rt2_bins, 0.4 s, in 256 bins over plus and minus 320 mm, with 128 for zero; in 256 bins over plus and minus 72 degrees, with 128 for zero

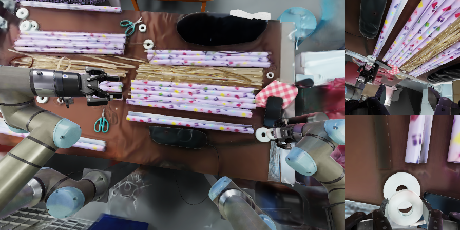R 376 -518 68, 1 2 -100, 99 11 1, 56. L 462 180 342, 22 -81 -55, 90 39 -21, 69. Camera 309 -55 820, 15 7 -99, 11 -99 -5

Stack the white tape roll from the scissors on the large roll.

0 127 127 128 128 128 127 211 128 128 128 128 128 128 57
